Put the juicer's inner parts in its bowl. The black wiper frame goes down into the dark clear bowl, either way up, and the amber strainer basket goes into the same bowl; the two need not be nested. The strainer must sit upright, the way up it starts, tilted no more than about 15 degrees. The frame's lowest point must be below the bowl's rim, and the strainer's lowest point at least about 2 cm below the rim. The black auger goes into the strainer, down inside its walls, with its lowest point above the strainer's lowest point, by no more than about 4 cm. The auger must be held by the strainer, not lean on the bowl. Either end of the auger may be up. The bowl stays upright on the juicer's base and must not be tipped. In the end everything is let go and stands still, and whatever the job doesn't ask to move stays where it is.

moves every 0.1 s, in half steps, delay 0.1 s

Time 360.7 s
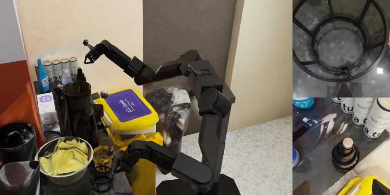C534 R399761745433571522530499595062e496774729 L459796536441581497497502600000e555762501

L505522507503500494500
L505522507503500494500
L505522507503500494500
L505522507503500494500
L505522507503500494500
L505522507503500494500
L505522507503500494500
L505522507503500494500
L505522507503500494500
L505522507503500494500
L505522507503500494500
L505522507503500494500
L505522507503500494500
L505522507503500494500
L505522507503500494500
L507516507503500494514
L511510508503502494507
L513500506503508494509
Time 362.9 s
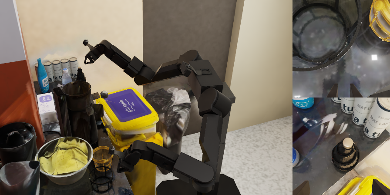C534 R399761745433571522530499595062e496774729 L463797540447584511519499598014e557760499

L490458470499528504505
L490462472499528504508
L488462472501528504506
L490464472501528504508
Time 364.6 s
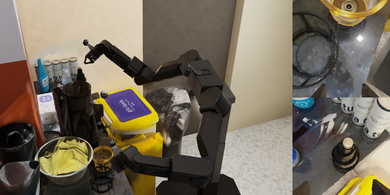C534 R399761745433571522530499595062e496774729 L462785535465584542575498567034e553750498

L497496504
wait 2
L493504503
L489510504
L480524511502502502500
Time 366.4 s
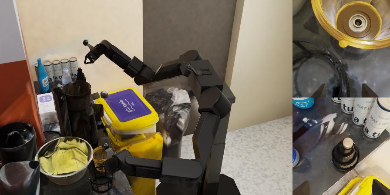C534 R399761745433571522530499595062e496774729 L452797542462582542576502565034e544758503

L504526503
L504524503
L504520503
L506516499
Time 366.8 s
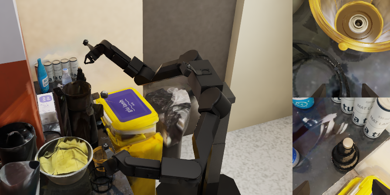C534 R399761745433571522530499595062e496774729 L452798543462582542576501565034e543759503

L506514499
L506514499
L506514499
L506512499500500498464
L503506496500500498464
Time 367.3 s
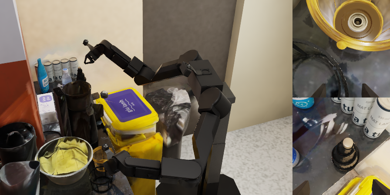C534 R399761745433571522530499595062e496774729 L452800543463583542576501565020e543759504

L503502496500500500479
L499500496500500500494
L501502496500500500494
L499502496500498500494
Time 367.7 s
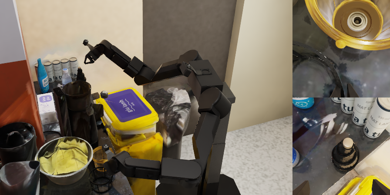C534 R399761745433571522530499595062e496774729 L452800543463582543576500565006e544759503

L501502496
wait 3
L505494497
L507486495
L518460489
L527436480500498500494
L529406482497496504494
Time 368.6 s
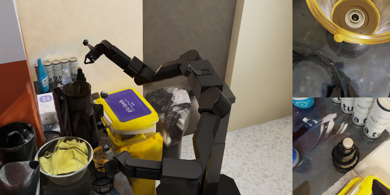C534 R399761745433571522530499595062e496774729 L456797540465584542574497567006e546757502

L525384496497496508494
L515366524498500512494
L508364540499498510494
L497368562501498510494
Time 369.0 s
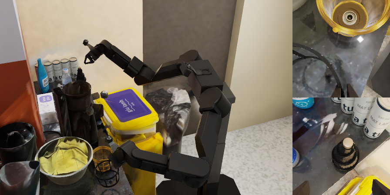C534 R399761745433571522530499595062e496774729 L459779541464585539569497572005e549750499

L491374573500500512494
L485382587501502510495e454448509
L481388602501504510495e441442515
L481400598497502508495
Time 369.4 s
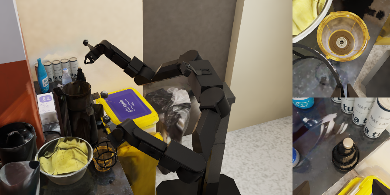C534 R399761745433571522530499595062e496774729 L456757552459584536564499577005e542743501

L481410602499502506495
L478412608499502506495e423442539
L476408608499502508495e427426542
L477408602497502506495
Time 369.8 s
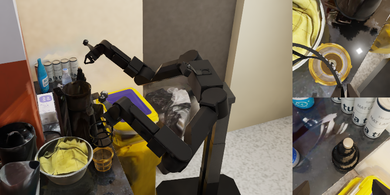C534 R399761745433571522530499595062e496774729 L450742569456583534560499580005e528733508

L474416605497500504495
L468420604499498504495
L467418598499498504495e441410568
L466418594499496504495e451400572
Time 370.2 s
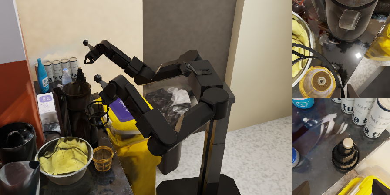C534 R399761745433571522530499595062e496774729 L444728589455583534558498581005e514721520

L464416590495494503495
L461422595499494504495
L461428595500494502495
L468432582e481412584
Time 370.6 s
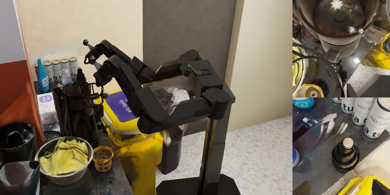C534 R399761745433571522530499595062e496774729 L436715607453583530554499584005e505705535

L469432572500494502495e494410580
L476446539495492503495
L487466532
L496486516e508470517
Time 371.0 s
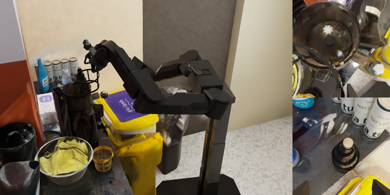C534 R399761745433571522530499595062e496774729 L430706616452583529551499586005e503694547

L501490508e509474507
L506484503
L507484505
L507486505
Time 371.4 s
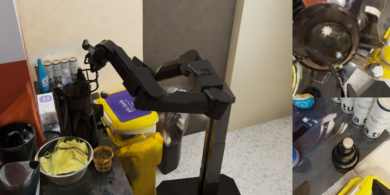C534 R399761745433571522530499595062e496774729 L430706617453583529550499586005e503692549

L507486505
L507488505
L503492505
L504496503
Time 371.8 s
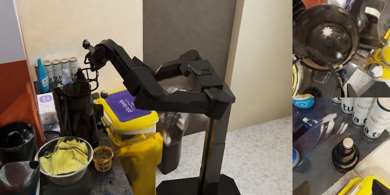C534 R399761745433571522530499595062e496774729 L430705617452583529550500586005e503691549

L504498503
hold
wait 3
L491500507
L482500513498500502495
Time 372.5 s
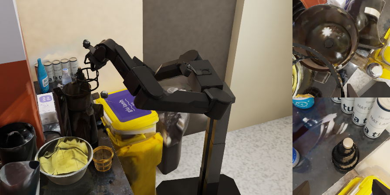C534 R399761745433571522530499595062e496774729 L430705617452583529551500586005e503690551

L461502533e492474551
L445506544495498503495e489470575
L436516539490494502495
L438526539494494501495
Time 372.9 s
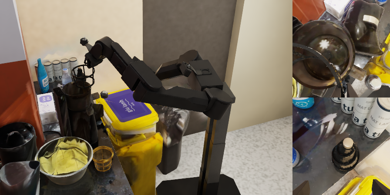C534 R399761745433571522530499595062e496774729 L423705626450582527553504585005e502688559

L448526525496494499495
L459544518496496499495
L455562516496494499495
L468584513494496497495e482524528
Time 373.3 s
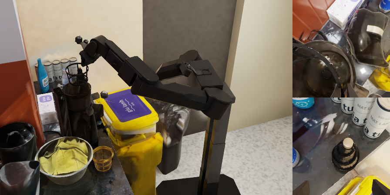C534 R399761745433571522530499595062e496774729 L414709631447581524551508585005e498688569

L480588511496498497495e484526514
L494558499494500497495
L498554498
L495554493
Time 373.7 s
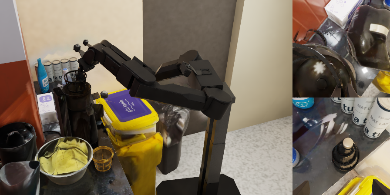C534 R399761745433571522530499595062e496774729 L412719634447581523552510585005e496692572

L498560490
L496546485
L496534485
L494532487
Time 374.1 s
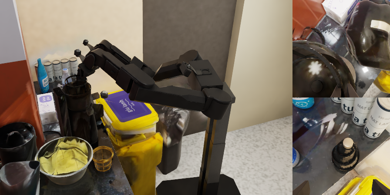C534 R399761745433571522530499595062e496774729 L412726634447582523552509585005e495695570

L496538487
L496538485
L496532487
L496526487
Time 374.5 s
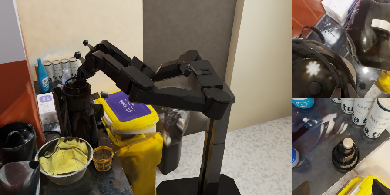C534 R399761745433571522530499595062e496774729 L412729634447582523552509585005e494697570

L496528487
L496530487
L494528485
L496524487
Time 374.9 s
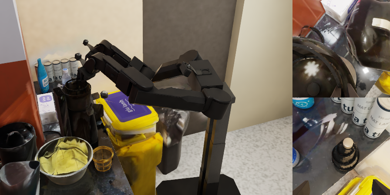C534 R399761745433571522530499595062e496774729 L412731634447582523552509585005e494697569

L496518487
L496516487
L494516485
L494516485
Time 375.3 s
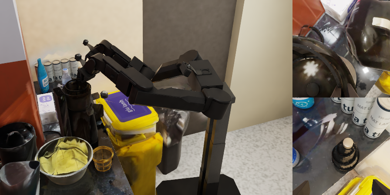C534 R399761745433571522530499595062e496774729 L412732634447582523552510585005e494698569

L496512489
L499506496
hold
hold
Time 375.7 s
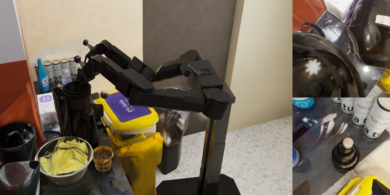C534 R399761745433571522530499595062e496774729 L412734633448582522551509585005e494699568

L500500500500498500514
L500500500500498500507
hold
hold
